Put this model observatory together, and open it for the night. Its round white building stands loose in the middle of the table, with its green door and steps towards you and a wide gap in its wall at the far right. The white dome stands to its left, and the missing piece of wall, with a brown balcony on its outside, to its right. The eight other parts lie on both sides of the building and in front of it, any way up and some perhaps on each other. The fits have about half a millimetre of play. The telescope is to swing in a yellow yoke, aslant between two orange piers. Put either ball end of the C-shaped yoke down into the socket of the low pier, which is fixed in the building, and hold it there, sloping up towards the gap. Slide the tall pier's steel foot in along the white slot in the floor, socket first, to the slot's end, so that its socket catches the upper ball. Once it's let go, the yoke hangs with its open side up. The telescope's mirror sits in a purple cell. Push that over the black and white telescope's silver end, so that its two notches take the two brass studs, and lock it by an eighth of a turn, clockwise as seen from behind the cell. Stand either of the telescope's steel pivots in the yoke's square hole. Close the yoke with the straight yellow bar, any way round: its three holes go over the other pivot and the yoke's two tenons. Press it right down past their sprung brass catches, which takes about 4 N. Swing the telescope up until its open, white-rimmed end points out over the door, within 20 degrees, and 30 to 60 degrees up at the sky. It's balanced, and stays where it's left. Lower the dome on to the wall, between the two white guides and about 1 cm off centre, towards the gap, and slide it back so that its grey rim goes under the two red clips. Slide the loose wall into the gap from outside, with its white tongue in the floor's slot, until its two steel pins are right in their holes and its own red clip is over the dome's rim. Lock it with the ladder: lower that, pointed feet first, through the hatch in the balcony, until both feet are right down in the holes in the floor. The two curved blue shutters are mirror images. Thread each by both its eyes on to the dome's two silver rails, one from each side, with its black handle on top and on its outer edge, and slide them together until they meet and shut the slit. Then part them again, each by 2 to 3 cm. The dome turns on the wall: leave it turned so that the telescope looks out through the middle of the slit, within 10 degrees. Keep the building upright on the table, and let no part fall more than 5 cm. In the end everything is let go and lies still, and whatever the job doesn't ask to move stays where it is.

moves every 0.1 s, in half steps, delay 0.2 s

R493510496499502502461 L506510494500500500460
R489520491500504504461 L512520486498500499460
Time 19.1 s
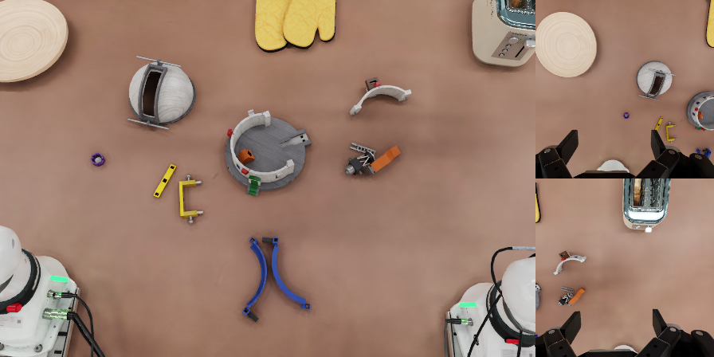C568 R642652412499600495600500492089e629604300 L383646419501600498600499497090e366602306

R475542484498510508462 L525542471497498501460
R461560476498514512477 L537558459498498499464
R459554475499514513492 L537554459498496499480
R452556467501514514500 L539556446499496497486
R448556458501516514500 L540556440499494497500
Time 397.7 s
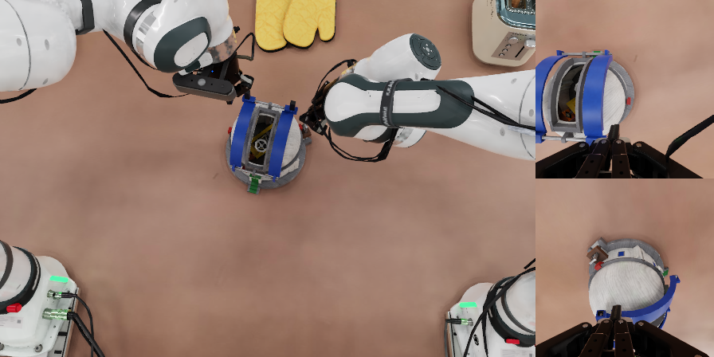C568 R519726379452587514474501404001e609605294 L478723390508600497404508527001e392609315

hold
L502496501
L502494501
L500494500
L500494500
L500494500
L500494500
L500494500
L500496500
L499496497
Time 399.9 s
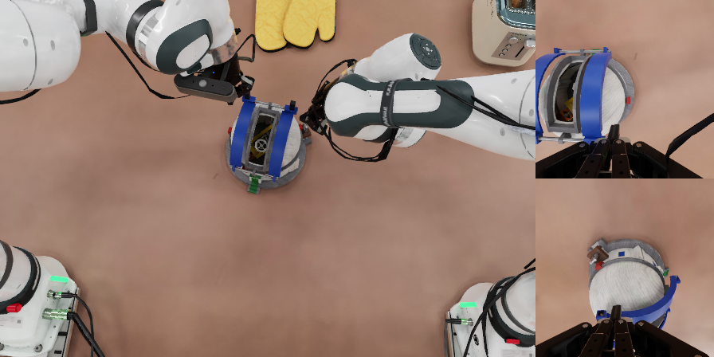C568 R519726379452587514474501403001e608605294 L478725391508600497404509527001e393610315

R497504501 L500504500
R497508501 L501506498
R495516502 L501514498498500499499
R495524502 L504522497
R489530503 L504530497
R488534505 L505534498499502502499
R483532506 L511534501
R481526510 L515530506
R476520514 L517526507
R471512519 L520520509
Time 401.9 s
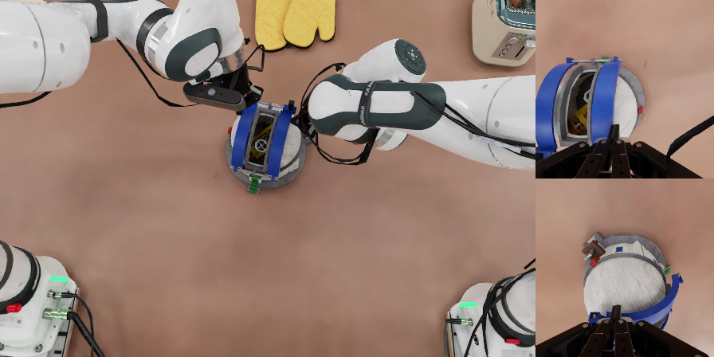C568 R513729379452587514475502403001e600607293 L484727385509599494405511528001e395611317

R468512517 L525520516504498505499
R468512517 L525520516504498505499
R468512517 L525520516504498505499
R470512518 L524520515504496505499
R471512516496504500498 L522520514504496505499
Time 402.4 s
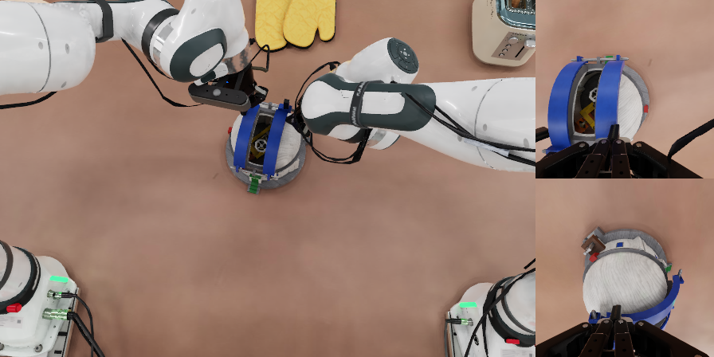C568 R511729380453587514475502403001e598608293 L486727385510599494405511528001e396612317

R473512515496504500498 L519520515504498505499e516516520
R476512514 L517520514504498505499e516516520
R479512513 L514520517504498505499
R482512513 L509520521506498506499
R483512514 L505520523506498506499
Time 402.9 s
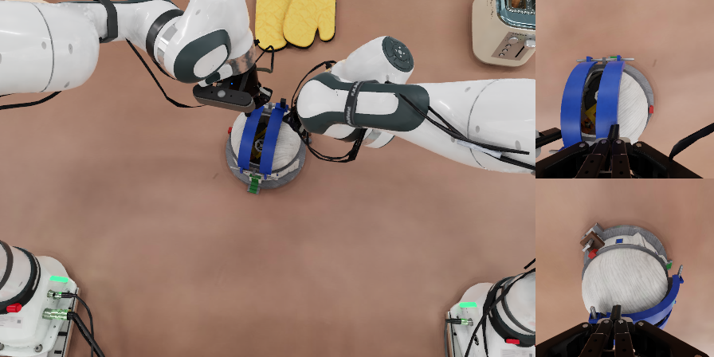C568 R509729381453587514475502403001e596609292 L488727384510599493405512528001e396612318

R489510512 L506520522506498506499
R493506508 L506520522506498506499
L505520519504498505499
R496494498 L504520518
R495490497 L503520515
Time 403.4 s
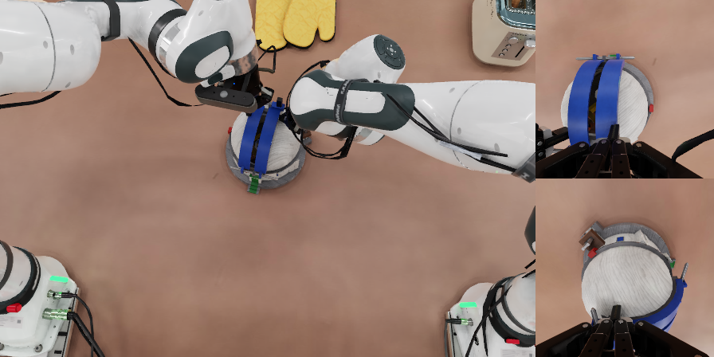C568 R507732383454588513473501404001e592611293 L489727385509599495404510528001e397613319

R495490497 L503520515
R495490497 L504520514
R495490497 L502520513
R495490497 L502520513
R495490497 L502520513
R497490496 L502516513
R497490496 L503514511
R497490496 L502508508
R497490496 L502504505500500500499
R497490496 L498500504
R497490496 L494496503
R497492496 L487496507
R498494495 L481494510
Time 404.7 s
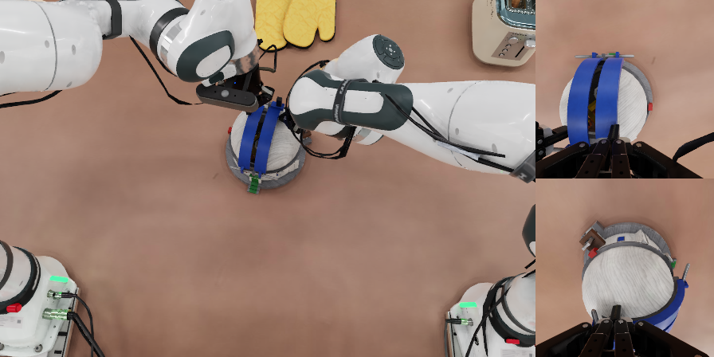C568 R507732383454588513473501404001e591611293 L489727386508600495404509527001e397613319

R500496496 L475496512
R503498495 L470496513503502499499
R505502496 L472500510
R505504496 L475504504
R505504496 L480510498
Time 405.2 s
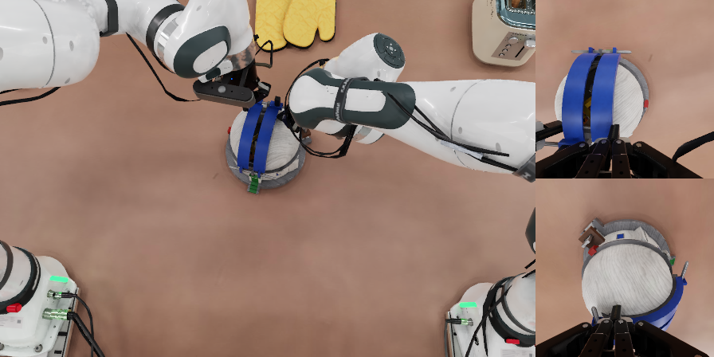C568 R506730383453587513473500404001e592611293 L487727388508600496404509526001e396613320

R505504496 L487516495
R505504496 L491516495
R505504496 L496516495e491498504
R505504496 L499510493e491498504
R505504496 L502504492
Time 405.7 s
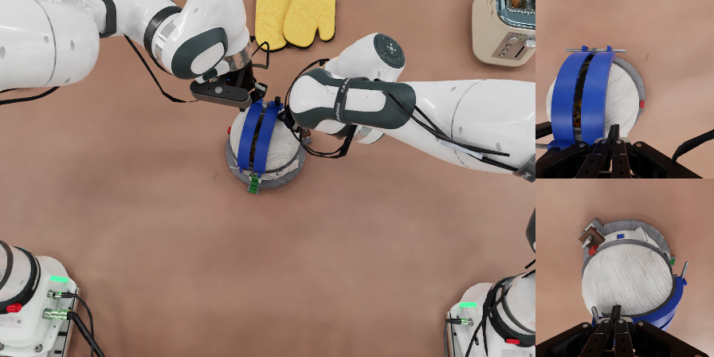C568 R506730383453587513474500404001e592611293 L485729389508600495404509526001e396613320

R504504497 L504500493
R504504497 L506498494
R504502497 L507496495
R504502497 L507496495
L509496496
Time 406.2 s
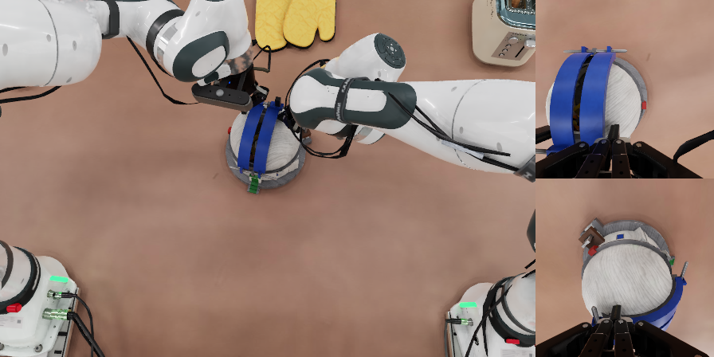C568 R506730383453587513474500404001e592611293 L486731388508600495404509528001e396614322

L511496497
L513496498
L514496499
L514496499
L514496499
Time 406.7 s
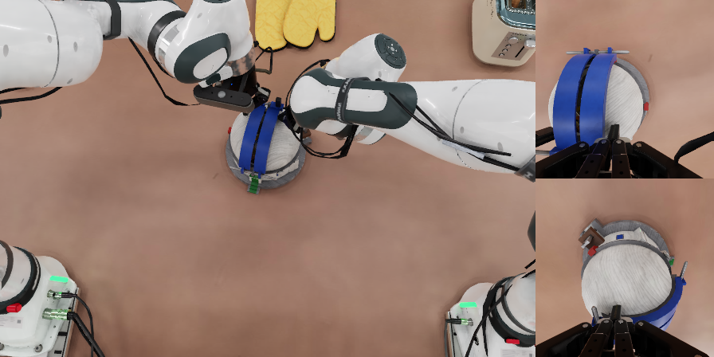C568 R507730382453587513474500404001e592611293 L487731387508600495404509528001e396614322

L513496498
L513496498
L510496499
L507496499
L507496499
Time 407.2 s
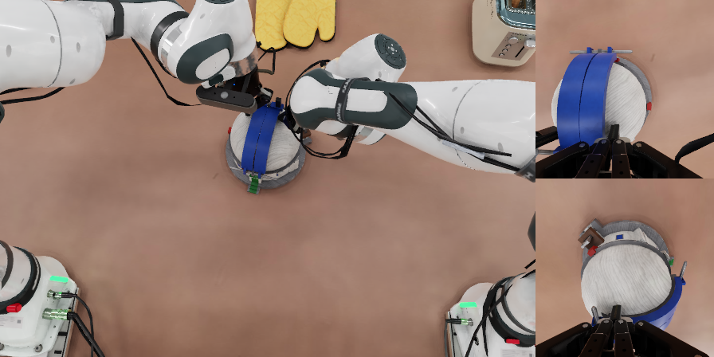C568 R507730382453587513474500404001e592611293 L488731387508600495404509528001e397614322

L507494499
L508496498
L506496497
L506496497
L505496498
L504496497
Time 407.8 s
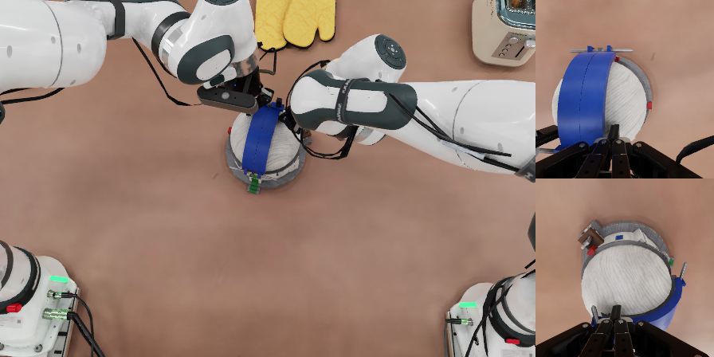C568 R507731382453587513474500404001e592611293 L489731387508600496404509528001e397614322

L504496497
L504496497
L504496497
L501496498
R502498501 L501494498
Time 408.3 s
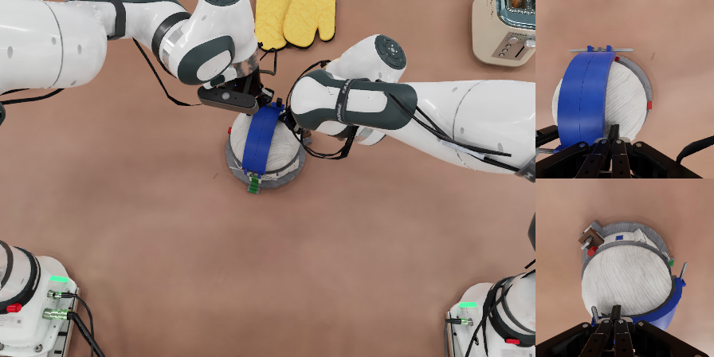C568 R507731382453587513474500404001e593610293 L489731387508600497404509528001e397614322

R507494499 L496490498
R510490499 L491486500
R515480497 L488476500
R523472496 L484466500
R542466491500496496498 L484446500499500502499
R562464486500492491498 L482430499
R588472482500486484498 L489422499498500508499
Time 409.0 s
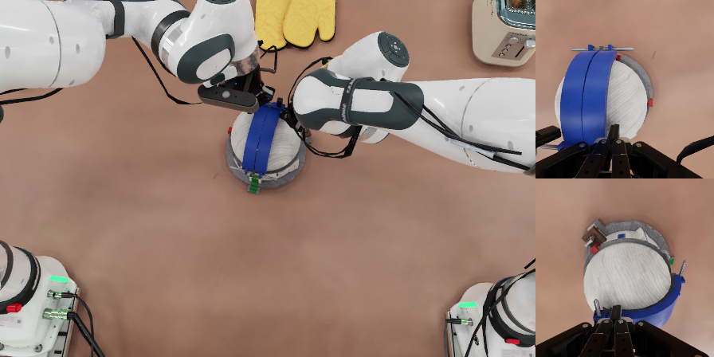C568 R508728382453587514475502403001e596609293 L490729388509600498404509528001e397614321

R602478476499482481498 L497418501499500511499
R597486473498484483498 L499430502498500512499
R598492467497482485498 L508452507499500513499
R601494466496480482498 L515472510499500513499
R603494470496478482498 L522490514499500513499
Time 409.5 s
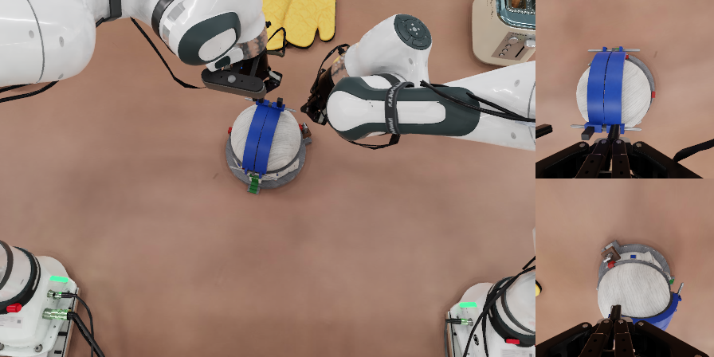C568 R521721382462591514485509401001e612605294 L493715388508600499404508528001e396613319

R610490474495478479540e618498506 L523514517498500512499
R609488476497478480540 L520530518498500512499
R602488476497480480540 L514540519498500512499
R579492482497486485540 L505534516496500511499
R570494484498490487533 L495528513497500510499
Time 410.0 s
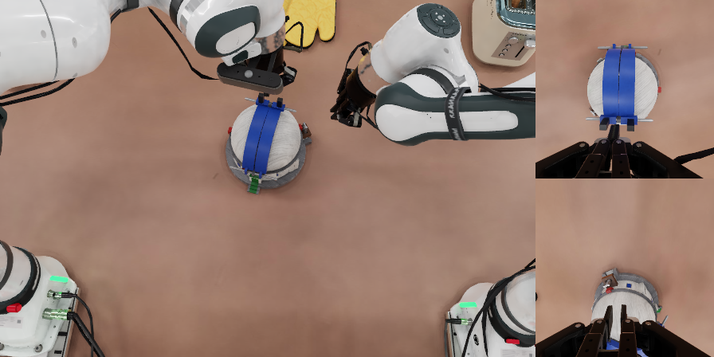C568 R538719379471595509502510401020e630604296 L500712388504600500404504528001e400615321

R562498486499490486521 L486520513498500508499
R561500488499490486509 L481516510498500508499
R558502491499492486500 L479514509498500508499
R554500493501492487500 L479514509499500506499
R547502494500494488500 L479514509499500506499
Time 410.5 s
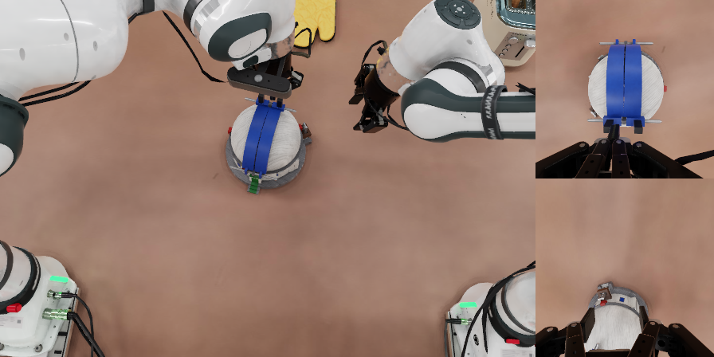C568 R547717376476597506511509401059e641604295 L503717389503600500404503528001e404618323

R544502495500494491500 L481514510499500506499
R544502495500494491500 L481514510499500506499
R546502496500494488500 L481516510497500505499
R546500496500494488500 L481516510
R539500496500494491500 L481514510
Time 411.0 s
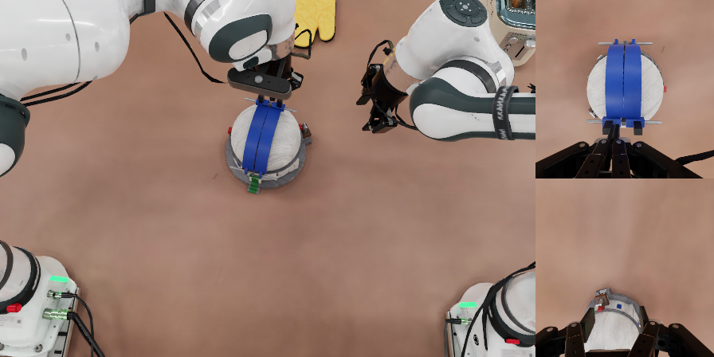C568 R551717376479598506514509401059e644605294 L502717389502600500404502528001e404619323

R533500498499496493500 L481512510
R529502498499498493500 L483510511
R527504497499500493500 L483508511
R526506498499500493500 L484508509
R526506498499500493500 L485504506
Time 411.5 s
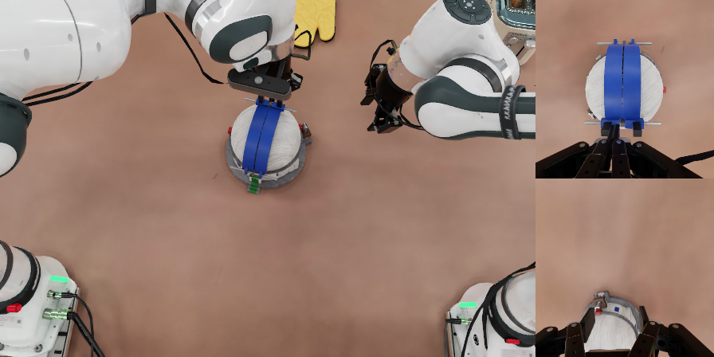C568 R553716375481598505517508402059e645605294 L502719389502600500404502528001e404619323

R522504501 L490502501
R515502502 L493498501
R507500499 L497498501
hold
hold
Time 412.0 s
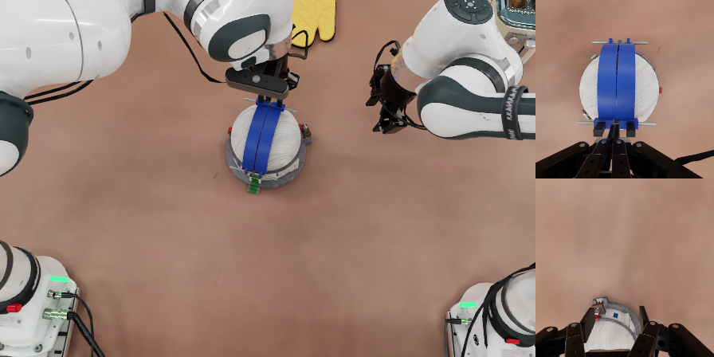C568 R557717375484599505517508402059e645605293 L500720390500600499404500528001e405619324

hold
hold
hold
hold
hold
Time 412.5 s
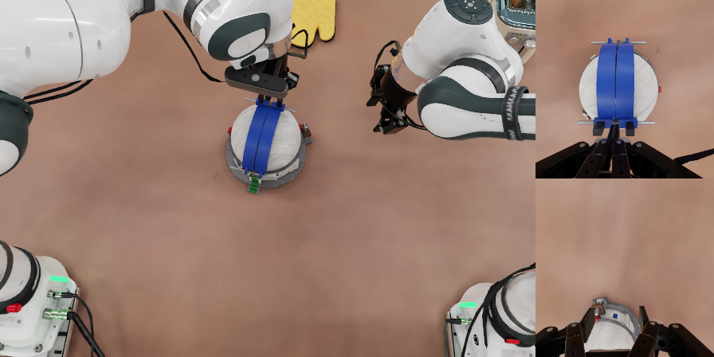C568 R557717375484599505517508402059e645605293 L500719390500600499404500528001e404619324

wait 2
L500502500
L501506498
L503510499502500501499
L503514499
L504518497
L503520499
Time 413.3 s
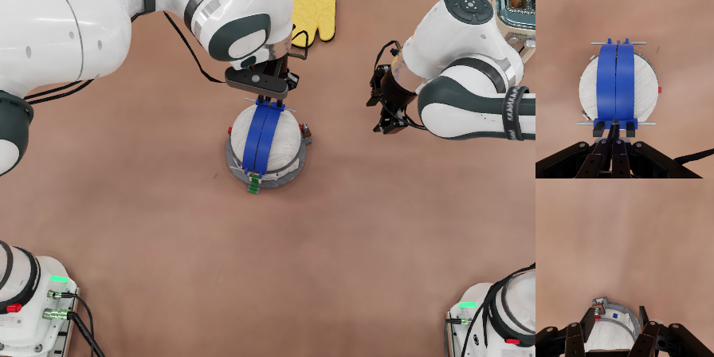C568 R557717375484599505517508402060e646605293 L500720390499600499404500529001e405619324

L504520500
L506520501
L506520501
L506518501
L504514500
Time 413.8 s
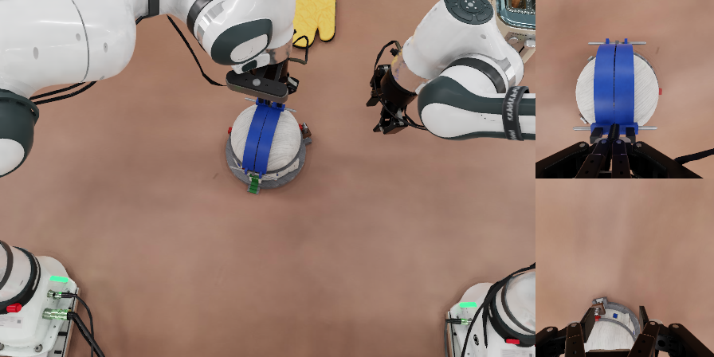C568 R557717375484599505517508402060e646605293 L500723390498600498404499529001e405620325

L504510500
L503506499
L503504499505498496540
L503502499505498496540
L501504498504498497540
